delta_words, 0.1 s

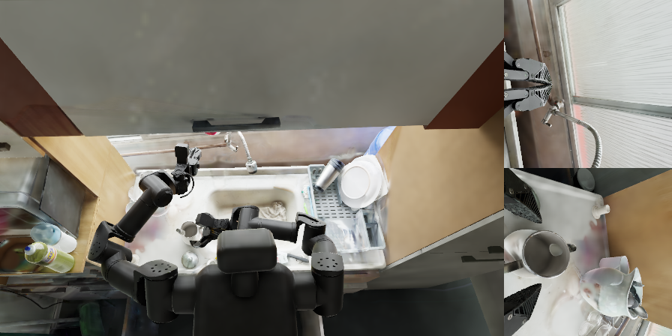R -263 1356 416, -77 62 13, 17 0 99, 95. L -235 1140 721, 10 47 88, 99 -1 -10, 0. Camera 1561, 1 88 48, 100 -1 0

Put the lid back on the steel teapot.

R right 25 up 18 near 2 tipaway 0 L right 0 tipaway 0
